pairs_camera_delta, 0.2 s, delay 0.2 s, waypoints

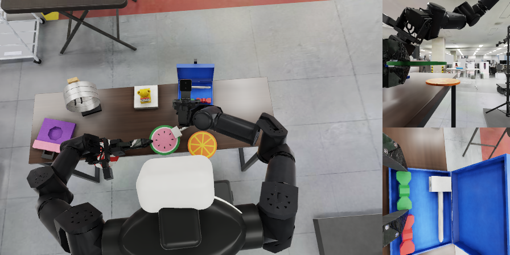R -20 -126 1332, 1 -30 95, 100 0 -1, 68. L -175 62 1217, 98 -18 4, 1 30 95, 7. Camera 1269, -1 -30 -95

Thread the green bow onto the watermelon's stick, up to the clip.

R: position x=+1 y=+0 z=+1 rotation rx=-0.1 ry=+0.4 rz=+0.9 grip=-41 | L: position x=+0 y=+0 z=+0 rotation rx=+0.1 ry=+0.0 rz=-0.2 grip=-7
